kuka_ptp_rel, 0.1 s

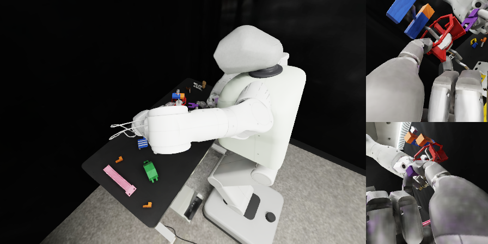R joints 83 -40 -36 105 68 44 -19, 283 34 314, 27 51 82, 50 -80 33, 10, tips -40 -86 193, -40 -103 193, -24 -79 96, -4 -83 91, 16 -88 80. L joints 137 -55 -69 101 34 40 -18, 368 135 347, -31 -93 18, 12 -22 -97, 30, tips -45 75 197, -45 115 197, -25 76 100, -5 79 94, 14 83 85. Camera -22 656 935, 36 -57 -74, -84 -54 0

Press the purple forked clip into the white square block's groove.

R: PTP_REL {A1 -1.51, A2 -0.24, A3 2.03, A4 -0.20, A5 0.03, A6 -0.91, A7 -0.77}
R: GRIP(0.0)
L: GRIP(15.1)
